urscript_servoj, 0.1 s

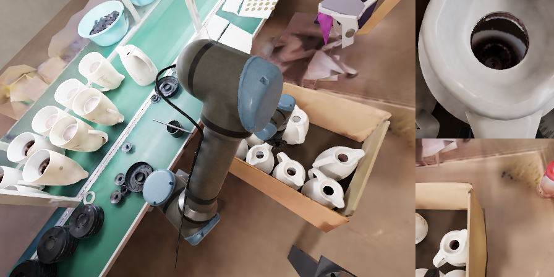R joints -74 -54 -111 -77 84 16, 377 -363 434, 49 2 -87, -2 -100 -3, 88. L joints -100 -133 -118 -34 90 -177, 417 98 -166, -27 6 -96, 22 97 0, 46. Camera 79 -7 764, 22 41 -89, 50 -83 -25
servoj([-1.2901, -0.9510, -1.9291, -1.3481, 1.4702, 0.2729]) # right
rq_move(0) # right
servoj([-1.7370, -2.3188, -2.0594, -0.5903, 1.5726, -3.0879]) # left
rq_move(120) # left

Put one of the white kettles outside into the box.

servoj([-1.7370, -2.2684, -2.0651, -0.6348, 1.5726, -3.0879]) # left
rq_move(121) # left
